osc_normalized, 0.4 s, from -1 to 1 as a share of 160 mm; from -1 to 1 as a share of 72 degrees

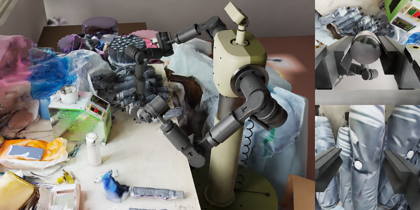R 460 -327 85, 3 -17 -98, 41 -90 17, 57. L 485 84 323, 7 -87 -50, 98 -3 19, 31. Camera 533 1500 1315, -8 -82 -56, -99 10 0

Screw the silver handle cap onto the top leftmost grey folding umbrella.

[0.007, -0.017, -0.030, 0.000, 0.000, 0.000, -0.49, 0.000, 0.000, 0.000, 0.000, 0.000, 0.000, 1.00]
